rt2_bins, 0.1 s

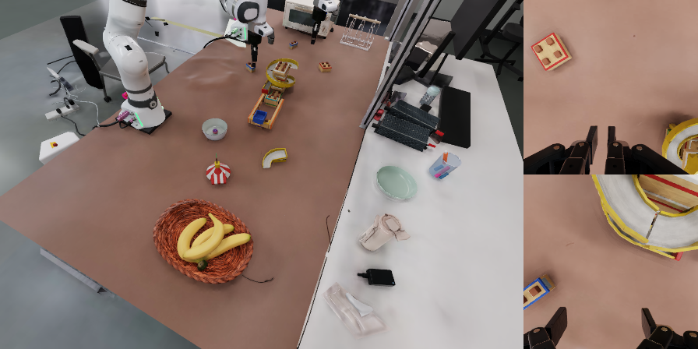R 289 34 128, 0 0 -100, 47 -88 0, 82. L 547 270 222, 0 0 -100, 15 -99 0, 15. Camera 851 -1151 851, -20 55 -81, 90 43 7

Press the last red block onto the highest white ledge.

0 125 132 126 128 127 129 23 130 132 128 128 128 129 213
